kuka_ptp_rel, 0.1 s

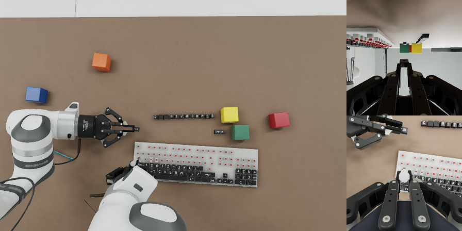R joints 41 13 18 -109 -29 129 73, 389 124 143, 35 2 -94, 7 -100 1, 15. L joints 0 18 -7 -127 -79 106 -36, 502 150 72, -4 -96 -28, 100 -4 0, 13. Camera 457 4 867, 11 0 -99, -1 -100 0

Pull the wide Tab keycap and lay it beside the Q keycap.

R: PTP_REL {A1 -0.71, A2 -1.38, A3 -0.02, A4 -1.98, A5 1.09, A6 1.77, A7 -3.28}
R: GRIP(0.0)
L: PTP_REL {A1 -0.79, A2 1.32, A3 -0.37, A4 1.59, A5 -0.25, A6 1.63, A7 -0.50}
L: GRIP(0.0)
